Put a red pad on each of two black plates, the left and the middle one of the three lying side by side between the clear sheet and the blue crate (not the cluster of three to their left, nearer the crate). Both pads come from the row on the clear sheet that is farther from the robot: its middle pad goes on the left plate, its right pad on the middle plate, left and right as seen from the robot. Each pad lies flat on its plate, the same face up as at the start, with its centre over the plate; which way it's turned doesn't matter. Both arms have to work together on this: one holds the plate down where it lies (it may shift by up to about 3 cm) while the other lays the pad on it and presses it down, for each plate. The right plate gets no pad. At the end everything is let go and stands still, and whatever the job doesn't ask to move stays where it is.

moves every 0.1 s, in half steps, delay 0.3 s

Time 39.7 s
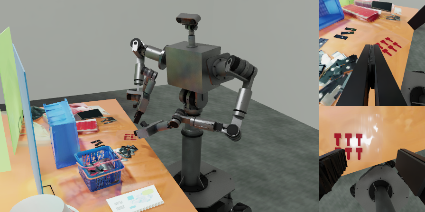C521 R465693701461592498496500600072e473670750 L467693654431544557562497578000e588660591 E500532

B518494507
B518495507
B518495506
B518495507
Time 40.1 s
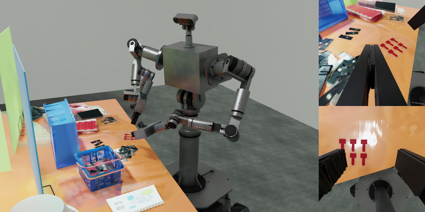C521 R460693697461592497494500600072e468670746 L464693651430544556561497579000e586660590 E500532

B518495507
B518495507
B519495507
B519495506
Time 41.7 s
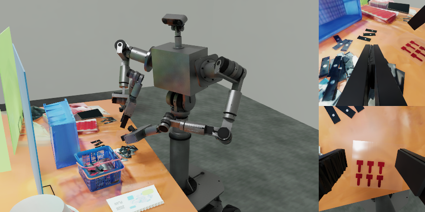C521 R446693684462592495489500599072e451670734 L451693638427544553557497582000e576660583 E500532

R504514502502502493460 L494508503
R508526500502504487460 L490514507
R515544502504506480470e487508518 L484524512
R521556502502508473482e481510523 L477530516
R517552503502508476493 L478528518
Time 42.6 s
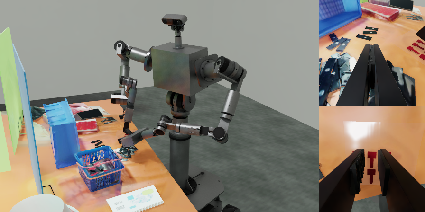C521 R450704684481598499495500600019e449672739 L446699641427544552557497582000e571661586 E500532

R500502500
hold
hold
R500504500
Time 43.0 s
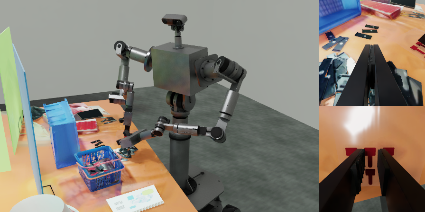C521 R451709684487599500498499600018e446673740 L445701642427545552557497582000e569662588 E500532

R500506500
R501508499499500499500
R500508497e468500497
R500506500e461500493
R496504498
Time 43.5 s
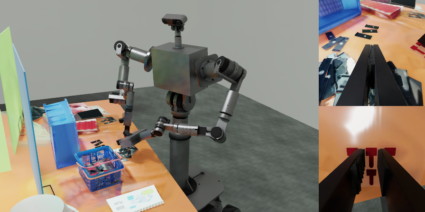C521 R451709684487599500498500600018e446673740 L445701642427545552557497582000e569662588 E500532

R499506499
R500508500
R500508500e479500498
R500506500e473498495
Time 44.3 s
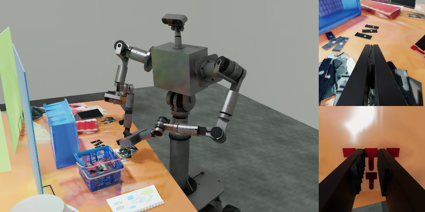C521 R452712684488599500498500600018e438673740 L445701642427545552557497582000e569662588 E500532

R500500500
R500500500
R500500500
R501498501
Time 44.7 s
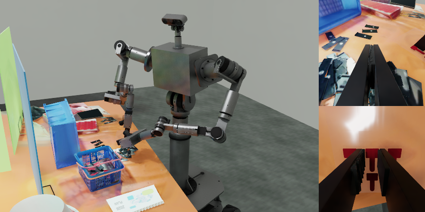C521 R452713683488599499498500600018e438673740 L445701642427545552557497582000e569662588 E500532

R500496500
hold
R500500500500500500495
R500504500500500500495
R500504500500500500495
R501502501500500500495
R500500500500500500495
R499500501500500500495e490498498
hold
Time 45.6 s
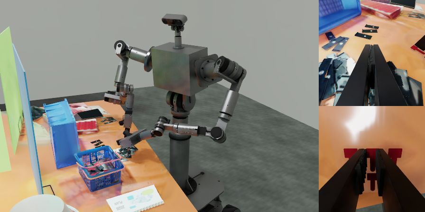C521 R452713683488599499498501600012e438673740 L445701642427545552557497582000e569662588 E500532

hold
hold
hold
R500492500
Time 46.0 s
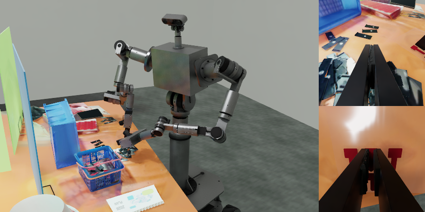C521 R452713683488599499498501600007e437673740 L445701642427545552557497582000e569662588 E500532

R500484500
R481476482500512500500
R463470466500522500500
R444474448500534500500e471476448
R431482438500544500500e468472445
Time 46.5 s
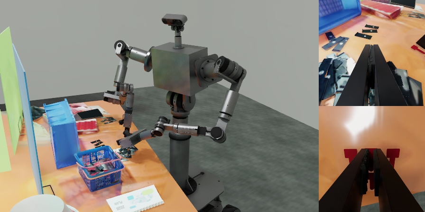C521 R450711683488599500499500600007e436672738 L445701642427545552557497582000e569662588 E500532

R422490431500546500500 L488504508
R423494429499546499500 L477508516500502500500
R426496432500546500500 L461512531500504500500
R430500437500546500500 L449514539500504500500
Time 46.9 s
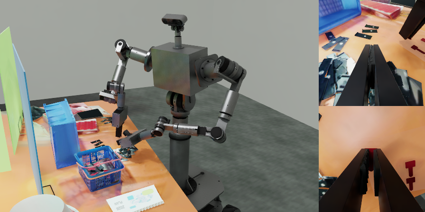C521 R440707674488599503522499597007e433669730 L445701642427545552557497582000e569662588 E500532

R446506441500536500500 L440514547500506500500
R458512449500526500500 L435516550501506501500
R473512462500518500500 L443512545501506501500
R484508474500512500500 L455510537
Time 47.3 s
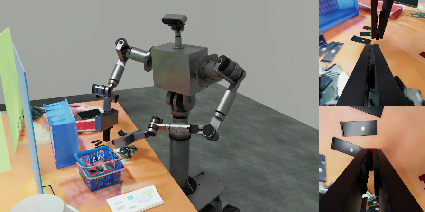C521 R423707659490599508557499582006e428661718 L435704649429545554559497581000e559660593 E500532

R492504486 L467506526
R497500497 L478502520500502500500
L488502508
L496500501e492492497
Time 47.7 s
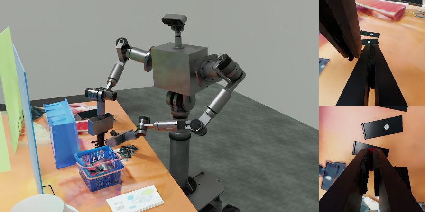C521 R418710652491599509566499575006e427656712 L425708657431545556562497578000e546657601 E500532

Le496494493
hold
hold
hold
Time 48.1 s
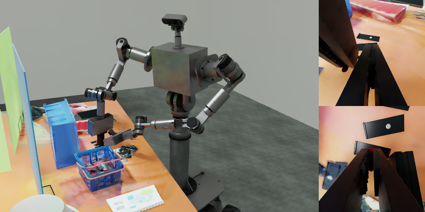C521 R418710651491599509566499575006e427656712 L422708659431544557562497578000e543656603 E500532

L499502499
L497506497
L497510497
L497512500
L499512501
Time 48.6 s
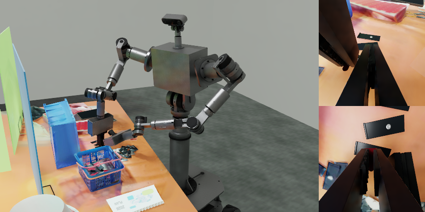C521 R418710651491599509567499575006e427656712 L422708659431545557563498578000e542656603 E500532

L500510500e493494501
L500506500e494494497
L503504500
L503502494
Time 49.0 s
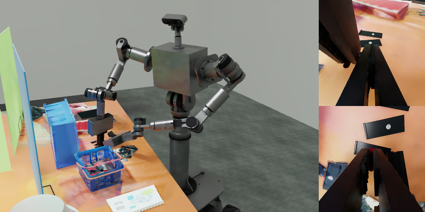C521 R418710651491599509567499575006e427656712 L422710658431544557562498578000e542656604 E500532

L502502496
L503504497
L504504496
L502502496e496492487
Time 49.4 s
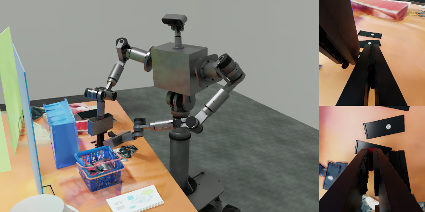C521 R418710651491599509567499575006e427656712 L422710658431544557562497578000e541655604 E500532

Le495490488
L501502499
L501502499
hold
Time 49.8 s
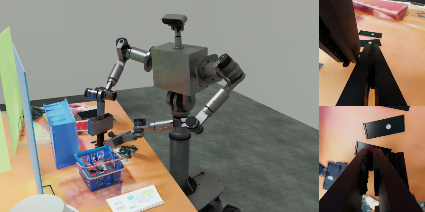C521 R418710651491599509567499575006e427656712 L422710658430543557562497578000e541655603 E500532

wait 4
R497502500
R496504501
R496506501
R499504501
R497504503
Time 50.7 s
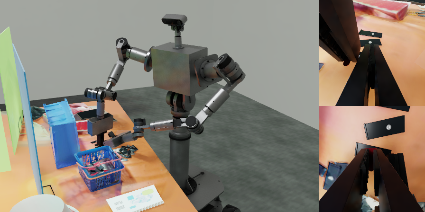C521 R417710651491599509567499574006e427656712 L422710658431544557562497578000e541654602 E500532

R496504504
R494504503
R497504500
R500506500
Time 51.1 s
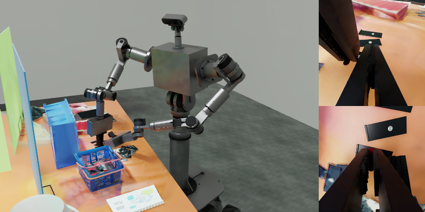C521 R417710652491599509567500574006e426656713 L422710658431544557562497578000e541654602 E500532

R500506500
R500506500
R500506500
R501506501 L500500500
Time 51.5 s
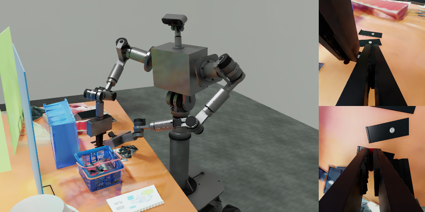C521 R416711652491599508567500574006e426657713 L422710658431544557562497578000e541654602 E500532

R500506503
R500508500
R500508500
R500500500
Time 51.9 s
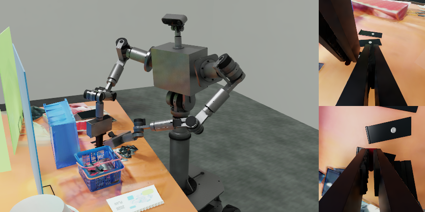C521 R416712652491599508567500574006e426657713 L422710658431544557563497578000e541654602 E500532

R500500500
R500500500
R501498501 L501500499
R501496501
hold
R500500500500500500506
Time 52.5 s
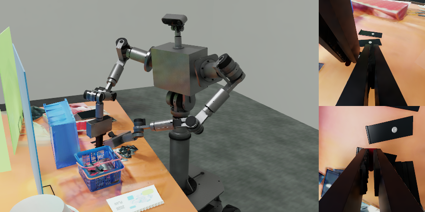C521 R416713652491599508567500574006e426657713 L422710658431544557563497578000e541654602 E500532

R500502500500500500506 L500502500
hold
hold
hold
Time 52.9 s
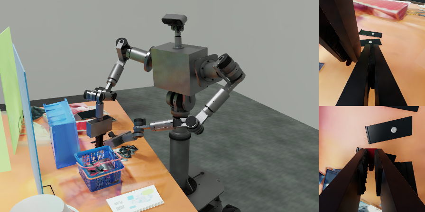C521 R416713652491599508567500574011e426657713 L422710657431544557563497578000e541654602 E500532

hold
R500494500 L501500501
R500490500
R504492496490500490500 L500500500
R507496493481500479500
R501500499488500487500
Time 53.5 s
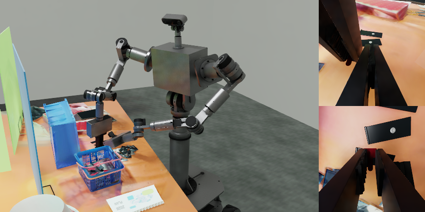C521 R416712652491599508567500574012e426657713 L422710657430544557563498578000e541654602 E500532

R498502504
hold
hold
hold
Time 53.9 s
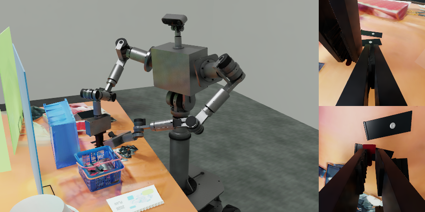C521 R417711651500600500567500574012e425659717 L422710657430544557563498578000e541654602 E500532

R500500500500500500488
R500502500500500500488
hold
hold
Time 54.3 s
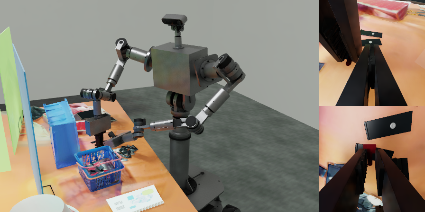C521 R417711651500600500567500574006e425659717 L422710657430544557563498578000e541654602 E500532

hold
R500504500
R500506500
R500504500
R500504500
R500504500
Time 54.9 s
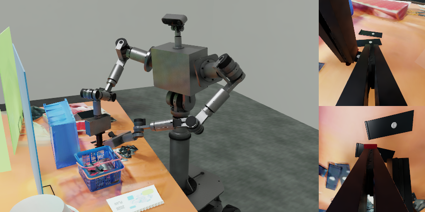C521 R417711651500600500567500574000e425659717 L422710657430544557563498578000e541654602 E500532

R500504500
hold
R500504500
hold
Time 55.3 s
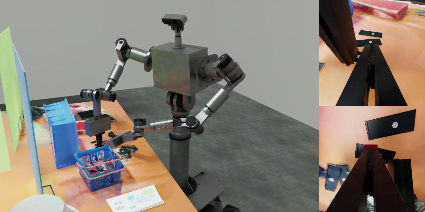C521 R417712651500600500567500574000e425660717 L422710657430544557563498578000e541654602 E500532

R501504501
hold
R500504500
hold
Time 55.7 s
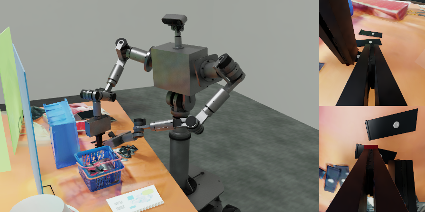C521 R417713651500600500567500574000e425660718 L422710657430544557563498578000e541654602 E500532

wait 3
R500490500500500500518 L500490500
R500480500500500500518 L500478500
R499470520500498500506 L527474491500498500500
R497464541500494500500 L552472485500496500500
R529478566501474504500 L566480480499494499500
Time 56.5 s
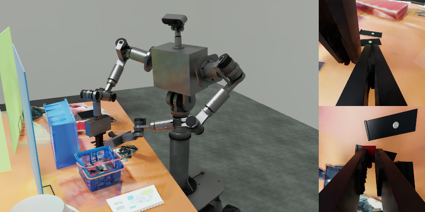C521 R417712651500600500567500574014e425660718 L423710657431544557562497578000e542654600 E500532

R561490583503456509500 L564476481499494501500
R579500591503450509500 L550484486
R582502591503450509500 L533490488500496500500
R586510587504452507500 L516494496
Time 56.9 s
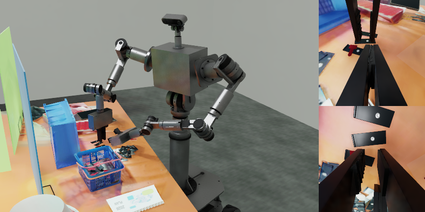C521 R418706659498600500560501580018e424662722 L431704654429544554559496581000e549653589 E500532

R588516580504454507500 L504498502
R574516565503460506500
R560514553501468504500
R542510537501478504500
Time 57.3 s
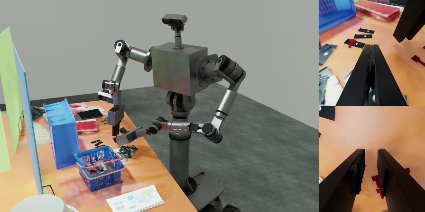C521 R438707680491600501522501598018e430670735 L439702652427545552557497582000e560657587 E500532

R529508525501484501500
R514504512500492500500
R504502504
hold
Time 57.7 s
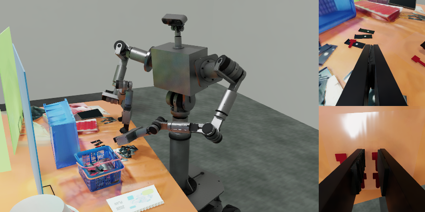C521 R450709690488599500500500600018e433674742 L439702652427545552557497582000e560657587 E500532

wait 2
R500502503
R500504506
R500506506503498500500
R501506504
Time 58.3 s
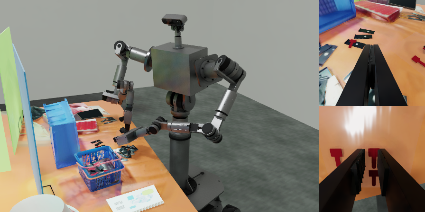C521 R451710691488599499498500600018e434674743 L439702652427545552557497582000e560657587 E500532

R501506504
R500506503e483498499
R500508500e480498496
R499506499
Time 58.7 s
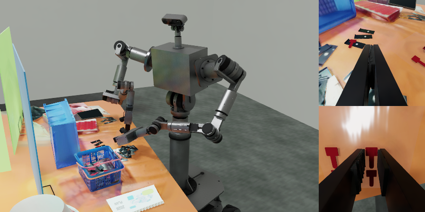C521 R452710692488599500497499600018e434674744 L439702652427545552557497582000e560657587 E500532

R500506500
R500506500
R500506500
R499506501
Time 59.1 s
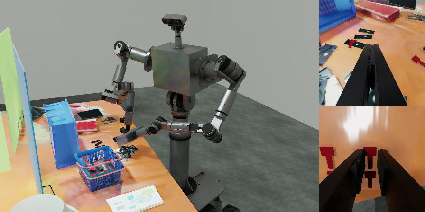C521 R452712692488599500497499600018e432674744 L439702652427545552557497582000e560657587 E500532

R499508501
R500500500
R500500500
R500500500
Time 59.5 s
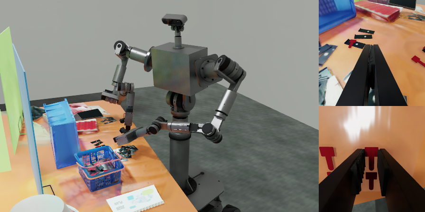C521 R452713692488599500497500600018e431674745 L439702652427545552557497582000e560657587 E500532

hold
R500496500
R500496500
hold
R500502500500500500495
R500502500500500500495
R500502500500500500495
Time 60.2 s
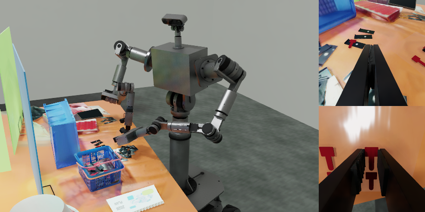C521 R452713692488599500496500600018e431674745 L439702652427545552557497582000e560657587 E500532

R500502500500500500495
R500500500500500500495
hold
hold
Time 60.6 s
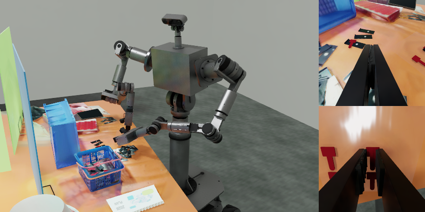C521 R452713692488599500496500600011e431674745 L439702652427545552557497582000e560657587 E500532

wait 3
R500492500
R500486500
R478478485500506500500
R456472470500512500500
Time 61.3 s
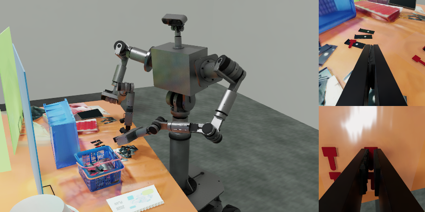C521 R452713692488599500496500600007e431674745 L439702652427545552557497582000e560657587 E500532

R431476452497522500500
R410482441497528500500
R405490438500528500500
R403496437500528500500
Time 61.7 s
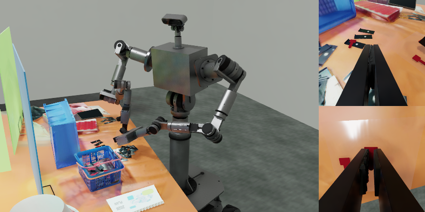C521 R445708688488599501504499600007e429672740 L439702652427545552557497582000e560657587 E500532

R406498437500530500500 L488504508
R409500437500530500500 L478508518
R439506440500522500500 L461510531
R465514442500518500500 L449514542
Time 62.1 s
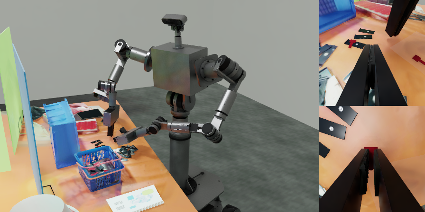C521 R425707675489599503525499597007e421667732 L438702652427545552557497582000e558657588 E500532

R485514454500512500500 L442514549
R496510469500506500500 L437516553
R499504484e515498489 L444512546500498500500
Re514502498 L455510536
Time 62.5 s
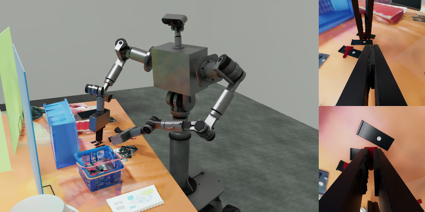C521 R413709663489599505540499592007e418662724 L429705659427544552557497582000e550656594 E500532

L469508526
L478502518e467474514
L490502510e481482504
hold
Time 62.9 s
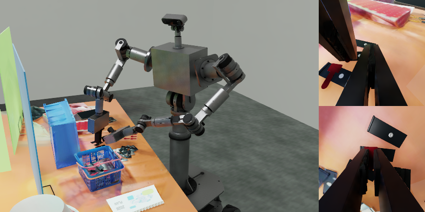C521 R413709659489599505542500591007e420661721 L419708667427544551556497583000e538652603 E500532

hold
hold
L499502501
L498506504
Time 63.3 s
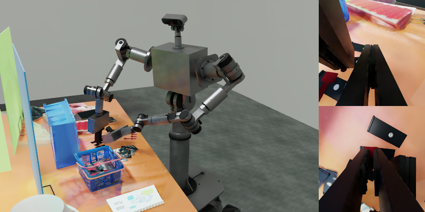C521 R413709659489599505542500591007e420661721 L416708669427544551556496583000e534649605 E500532

L500512506
L498512504
L499510501
L500508500
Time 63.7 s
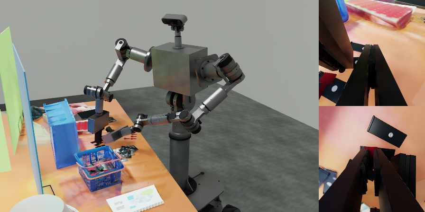C521 R413709659489599505542500591007e420661721 L416708669427544551556497583000e534649606 E500532

L500506500
hold
hold
hold
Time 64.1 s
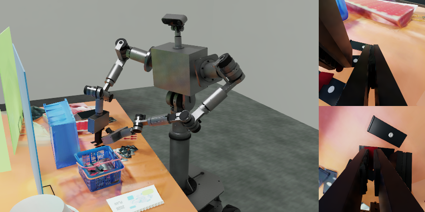C521 R413709659489599505542500591007e420661721 L416710669426544551556497583000e534651609 E500532

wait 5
R497502503
R496504504
R497504506
R497504506
R496504504
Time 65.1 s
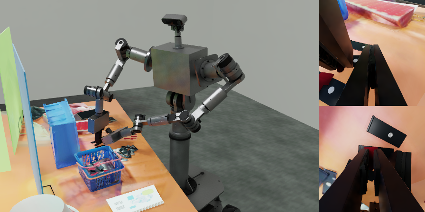C521 R413710660489599505542500591007e420661721 L416710669426544551556497583000e534651609 E500532

R496504504
R496504504499502501500 L500502500
R496504504
R497506503
